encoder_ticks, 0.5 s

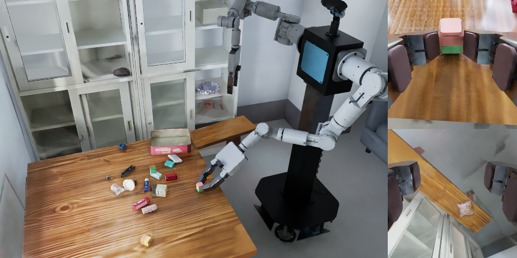R joints 9 33 157 106 -90 75 -93, 354 -439 231, 0 -1 -100, 65 76 -1, 101. L joints -103 -107 130 -65 48 56 -64, 789 189 27, 78 8 -63, 7 -100 -4, 36. Torso joints 362. Base. Camera 1276 1519 1367, -26 -78 -56, -95 31 0
2153,2422,3837,3258,1029,2899,989,101,872,836,3532,1305,2595,2686,1325,36,362,0,0,2048

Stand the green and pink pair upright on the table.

2153,2422,3837,3258,1029,2899,989,101,856,871,3586,1311,2563,2700,1279,35,362,0,0,2048
